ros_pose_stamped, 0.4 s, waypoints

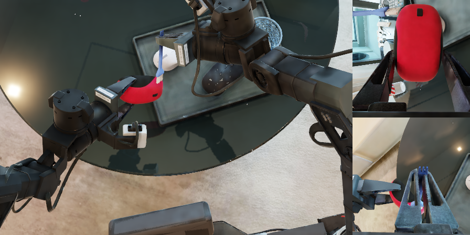R 438 -45 279, 46 76 -46, 50 -65 -57, 6. L 370 39 202, 54 -67 -51, -52 21 -83, 55. Camera 100 -3 1081, 22 -4 -97, -20 -98 0
right_pose: {position: {x: 0.4379, y: -0.0453, z: 0.2788}, orientation: {x: -0.843, y: -0.139, z: -0.337, w: 0.395}}
right_gripper: {position: 0.0056}
left_pose: {position: {x: 0.3703, y: 0.0395, z: 0.2016}, orientation: {x: -0.399, y: 0.772, z: -0.485, w: 0.100}}
left_gripper: {position: 0.0552}

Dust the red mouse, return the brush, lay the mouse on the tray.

right_pose: {position: {x: 0.4544, y: -0.0503, z: 0.3047}, orientation: {x: -0.839, y: -0.130, z: -0.354, w: 0.392}}
right_gripper: {position: 0.0000}
left_pose: {position: {x: 0.3700, y: 0.0392, z: 0.2019}, orientation: {x: -0.601, y: 0.627, z: -0.494, w: -0.043}}
left_gripper: {position: 0.0138}
